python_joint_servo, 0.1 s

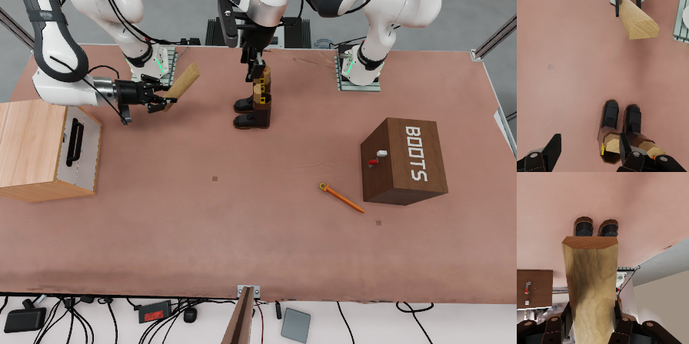R joints -13 -10 17 -148 61 97 45, 320 -281 265, -32 83 -45, -95 -31 10, 46. L joints -17 3 -38 -103 -7 118 22, 336 -10 401, 1 -26 -96, -97 -24 6, 65. Camera 836 32 936, -32 -1 -95, -2 100 0
right.servo_j([-0.229, -0.180, 0.290, -2.583, 1.072, 1.701, 0.780])
right.gripper.move(0.046)
left.servo_j([-0.305, 0.056, -0.664, -1.798, -0.114, 2.064, 0.390])
left.gripper.move(0.065)

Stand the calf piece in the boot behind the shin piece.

right.servo_j([-0.212, 0.005, 0.301, -2.511, 1.133, 1.713, 0.683])
right.gripper.move(0.006)
left.servo_j([-0.384, 0.222, -0.678, -1.641, 0.001, 2.056, 0.224])
